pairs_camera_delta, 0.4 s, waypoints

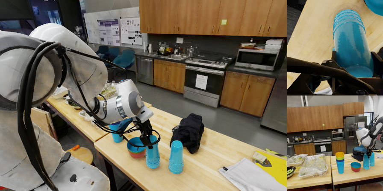R 38 236 754, 37 86 34, 17 -42 89, 59. Camera 706, -6 -89 -45

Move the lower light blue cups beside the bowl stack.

position x=+13 y=+5 z=+20 rotation rx=+1.6 ry=+0.7 rz=-0.3 grip=+21
